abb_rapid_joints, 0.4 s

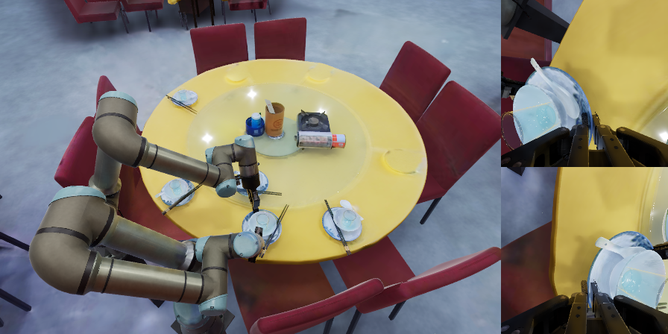R joints 38 -129 159 -130 -65 20, 322 -258 77, 43 16 -89, 83 32 46, 7. L joints 47 -64 103 -133 -120 -6, 444 -160 76, -30 -39 -87, 53 69 -49, 8. Camera -96 -548 1127, 52 40 -76, 59 -80 -1
T_ROB_R: MoveAbsJ [38.2,-128.6,159.2,-129.7,-65.1,19.8], vmax, fine, tool0;
T_ROB_R: g_MoveTo 7.0;
T_ROB_L: MoveAbsJ [47.2,-63.7,102.7,-132.8,-120.3,-5.8], vmax, fine, tool0;
T_ROB_L: g_MoveTo 8.3;

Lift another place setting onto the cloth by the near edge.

T_ROB_R: MoveAbsJ [37.5,-126.4,158.5,-127.1,-64.1,10.5], vmax, fine, tool0;
T_ROB_R: g_MoveTo 0.5;
T_ROB_L: MoveAbsJ [47.3,-67.1,110.7,-141.8,-119.5,-14.9], vmax, fine, tool0;
T_ROB_L: g_MoveTo 0.0;
